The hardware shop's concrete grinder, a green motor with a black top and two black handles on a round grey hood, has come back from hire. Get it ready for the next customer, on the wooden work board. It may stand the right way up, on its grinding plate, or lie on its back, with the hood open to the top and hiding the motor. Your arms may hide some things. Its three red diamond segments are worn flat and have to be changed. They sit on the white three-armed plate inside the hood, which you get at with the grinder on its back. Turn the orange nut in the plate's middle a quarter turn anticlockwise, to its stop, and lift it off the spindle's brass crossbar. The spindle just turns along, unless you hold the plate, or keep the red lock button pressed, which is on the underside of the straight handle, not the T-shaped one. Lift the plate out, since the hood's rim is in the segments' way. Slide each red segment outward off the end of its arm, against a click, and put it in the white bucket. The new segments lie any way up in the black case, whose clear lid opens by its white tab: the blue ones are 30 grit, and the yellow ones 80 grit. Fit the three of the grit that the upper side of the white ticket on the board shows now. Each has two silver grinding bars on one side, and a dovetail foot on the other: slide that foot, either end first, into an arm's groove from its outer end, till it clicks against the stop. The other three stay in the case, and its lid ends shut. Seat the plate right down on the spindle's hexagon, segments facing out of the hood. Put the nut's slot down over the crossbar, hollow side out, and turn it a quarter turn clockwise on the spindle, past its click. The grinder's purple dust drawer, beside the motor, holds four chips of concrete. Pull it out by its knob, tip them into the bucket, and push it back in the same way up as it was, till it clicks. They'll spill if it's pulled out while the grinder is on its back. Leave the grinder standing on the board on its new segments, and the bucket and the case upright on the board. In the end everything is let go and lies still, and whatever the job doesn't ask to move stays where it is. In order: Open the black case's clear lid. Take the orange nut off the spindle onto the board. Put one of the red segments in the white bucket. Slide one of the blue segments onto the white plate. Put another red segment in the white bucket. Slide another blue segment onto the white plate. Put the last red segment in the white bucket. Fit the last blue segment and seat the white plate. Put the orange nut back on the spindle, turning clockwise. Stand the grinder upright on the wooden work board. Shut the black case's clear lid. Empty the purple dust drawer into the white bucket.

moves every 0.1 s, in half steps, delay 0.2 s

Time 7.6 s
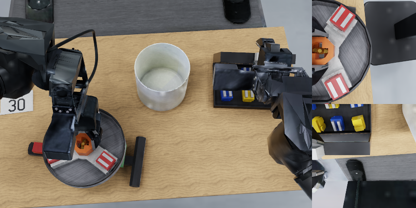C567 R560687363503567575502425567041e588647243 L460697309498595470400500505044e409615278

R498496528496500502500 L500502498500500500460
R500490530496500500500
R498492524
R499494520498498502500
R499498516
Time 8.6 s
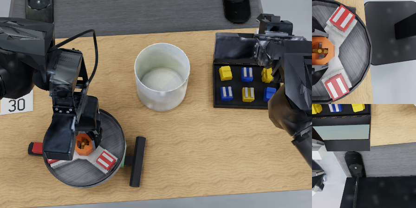C567 R560683375503570571502429570041e585645255 L460697309498595470400500505044e409615277

hold
hold
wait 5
R498502478
R497504458
R490506439498500504500
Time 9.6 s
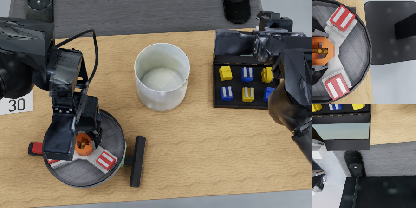C567 R560683375502570571502429570041e585644255 L460697309498595470400500505044e409615277

R483506431497502508500
R481504436497502508500
R466504443495502512500
R454500448495502518500
R442498450494502522500
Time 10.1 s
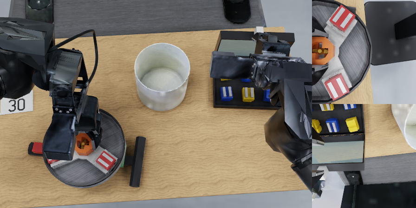C567 R556685361499572569507431572041e587647246 L460697309498595470400500505044e409615277

R444500450492504521500
R441500452492504521500
R441500452494502522500
R442500450494502524500
R442500450492504523500
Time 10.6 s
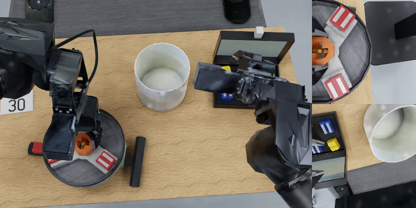C567 R542685349488575565521438576041e582651238 L460697309498595470400500505044e409615277

R443498452492504521500
R442500450492502521500
R442500450492502521500
R442500450492504521500
R442500450492504523500
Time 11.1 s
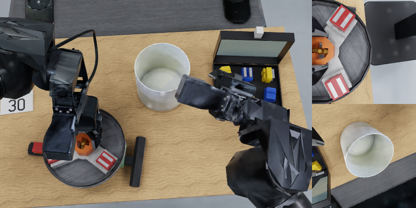C567 R528685337475576560534449579041e575655231 L460697309498595470400500505044e409615277

R442500450492504523500
R444500450492504521500e488502471
R442498450492504521500e494500475
R444498450494502522500
R442498450494502522500
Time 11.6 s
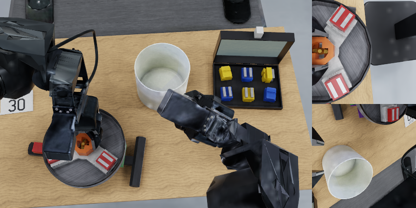C567 R513685325462573556546462581041e568656222 L460697309498595470400500505044e409615277

R444500448492504521500
R444498450492504521500e492498471
R444500450492504521500e500496474
R447498452493502520500
R446500448490502521500
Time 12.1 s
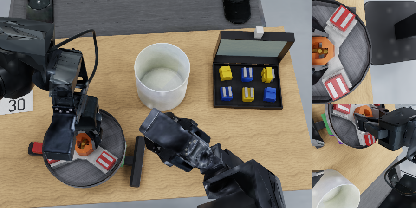C567 R498685313450568553554477581041e563656214 L460697309498595470400500505044e409615277

R449498454492504521500
R468500470495504514500e511496487
R476500474495502510500e522498500
R479496480499500508500
R476496478497502510500
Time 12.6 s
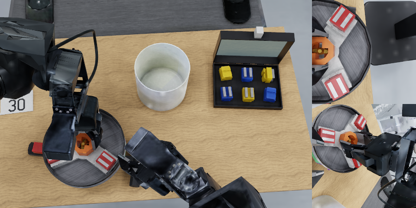C567 R486685303440562550559491580041e561655206 L460697309498595470400500505044e409615277

R482500479495502508500e510498495
R483500483498500506500e520500505
R491498491500500504500
R491496491
R491498489500502504500
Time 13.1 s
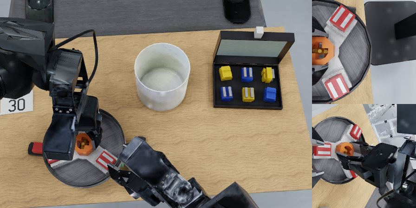C567 R481685298436559549560497580041e563655205 L460697309498595470400500505044e409615277

R489498489500502506500e518500505
R489500489e523500512
hold
hold
hold
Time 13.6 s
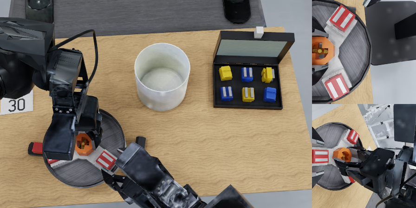C567 R478685296435557550560500580041e565655206 L460697309498595470400500505044e409615277

hold
hold
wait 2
R494508506
R485518509498498500500
R481522511
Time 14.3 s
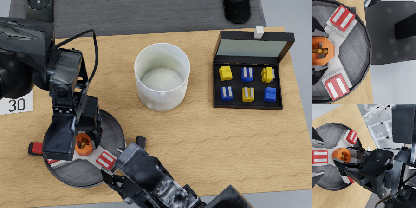C567 R478685296435557550560499580041e565655206 L460697309498595470400500505044e409615277

R483520511e506506529
R483518511e514504531
R489518511
R492510505
R494510502
